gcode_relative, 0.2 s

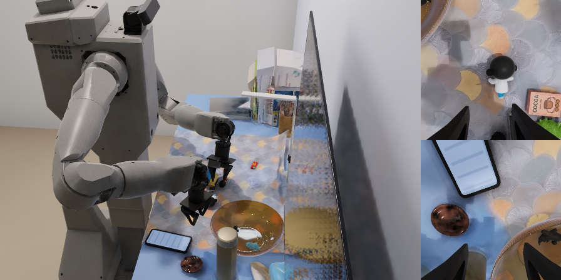R 340 -334 138, 1 0 -100, 51 86 0, 55. L 397 -81 108, -9 -37 -93, -97 25 -1, 41. Camera 497 -1544 1304, -7 82 -56, 100 9 0

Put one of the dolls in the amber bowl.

T1 G91 G1 X0.0 Y0.0 Z0.0 A0.0 B0.0 C0.0 S55.8
T2 G91 G1 X-8.2 Y13.6 Z-18.6 A0.9 B-0.3 C3.1 S42.5
